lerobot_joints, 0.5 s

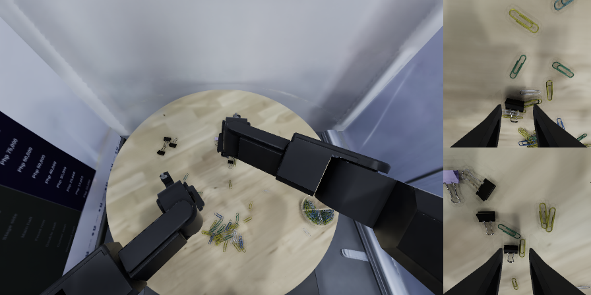R joints -38 2 70 -62 -59 -59 64, 526 -7 34, 1 0 -100, -10 -100 0, 31. L joints 0 -15 -46 100 22 82 -77, 337 134 36, 2 0 -100, 58 -82 1, 37. Torso joints 166. Base. Camera 218 25 647, 49 1 -87, 1 -100 -1
{"right_j1.pos": -37.5, "right_j2.pos": 2.1, "right_j3.pos": 70.4, "right_j4.pos": -61.6, "right_j5.pos": -59.1, "right_j6.pos": -59.3, "right_j7.pos": 64.0, "right_grip.pos": 31, "left_j1.pos": -0.5, "left_j2.pos": -14.5, "left_j3.pos": -45.6, "left_j4.pos": 99.7, "left_j5.pos": 21.7, "left_j6.pos": 81.6, "left_j7.pos": -77.3, "left_grip.pos": 37, "t1.pos": 166.2, "forward.pos": 0.0, "left.pos": 0.0, "turn_left.pos": 0.0}

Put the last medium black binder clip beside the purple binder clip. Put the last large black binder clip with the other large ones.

{"right_j1.pos": -37.2, "right_j2.pos": 1.7, "right_j3.pos": 70.4, "right_j4.pos": -61.2, "right_j5.pos": -59.1, "right_j6.pos": -59.2, "right_j7.pos": 63.9, "right_grip.pos": 31, "left_j1.pos": -1.5, "left_j2.pos": -13.7, "left_j3.pos": -44.9, "left_j4.pos": 99.1, "left_j5.pos": 20.4, "left_j6.pos": 80.9, "left_j7.pos": -78.2, "left_grip.pos": 38, "t1.pos": 166.2, "forward.pos": 0.0, "left.pos": 0.0, "turn_left.pos": 0.0}
